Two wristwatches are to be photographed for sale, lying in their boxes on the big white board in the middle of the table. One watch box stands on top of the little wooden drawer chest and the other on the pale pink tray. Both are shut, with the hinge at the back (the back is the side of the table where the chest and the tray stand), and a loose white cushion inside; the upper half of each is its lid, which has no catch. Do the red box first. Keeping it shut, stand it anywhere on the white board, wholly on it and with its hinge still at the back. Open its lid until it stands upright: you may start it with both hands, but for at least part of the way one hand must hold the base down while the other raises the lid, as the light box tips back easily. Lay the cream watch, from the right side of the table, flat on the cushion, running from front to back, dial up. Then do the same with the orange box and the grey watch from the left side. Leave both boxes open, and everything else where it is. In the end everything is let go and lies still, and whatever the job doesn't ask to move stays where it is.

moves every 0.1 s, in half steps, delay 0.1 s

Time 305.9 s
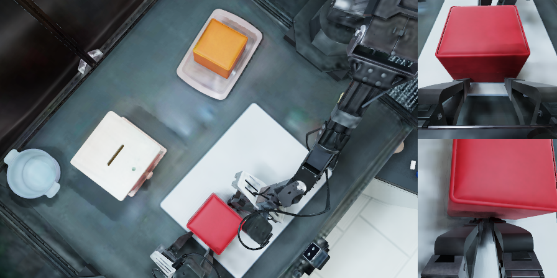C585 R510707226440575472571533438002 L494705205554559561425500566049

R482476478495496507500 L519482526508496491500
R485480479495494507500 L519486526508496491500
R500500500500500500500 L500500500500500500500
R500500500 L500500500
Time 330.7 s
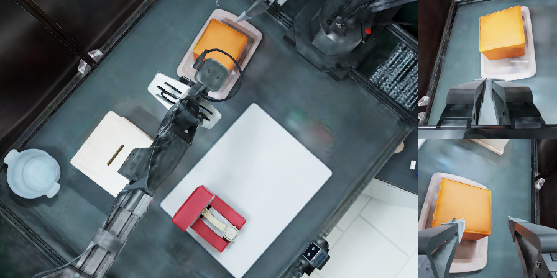C585 R507677336442560445581535453048 L486679299509574567418466547002

R539558509449496448500 L542550554
R524536504468498467500 L525520534
R515520496482498481500 L510502518
R506510492490500491500 L502490509
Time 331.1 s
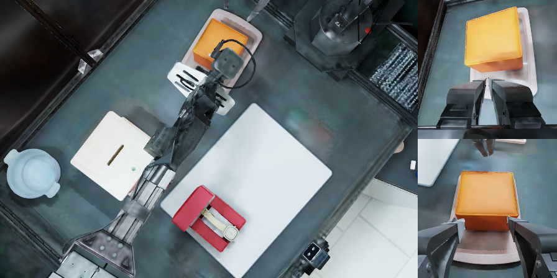C585 R512684339458558430587503450048 L493689307509574567419466548002

R506508492492500494500 L501488504
R506508492492500494500 L501488504
R505508491492500494500 L501490504
R505506493493500495500 L500492503
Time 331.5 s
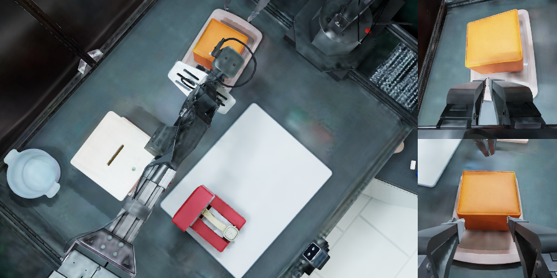C585 R512685339459558429587500450048 L493688307509573568419466547002

R503504495
R502502496
hold
hold
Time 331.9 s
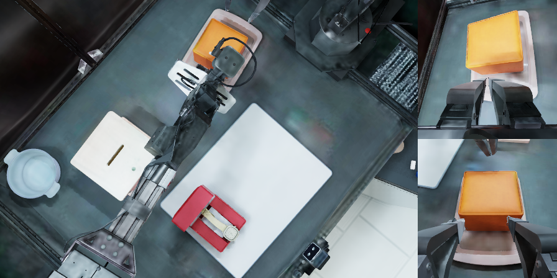C585 R513685338460557428587498450048 L493688307509573568418466547002

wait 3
R505502506 L504498507
R509502514 L508498516
R512500521 L509504521
R513500525501502502500 L511514519
R505498519 L507512512
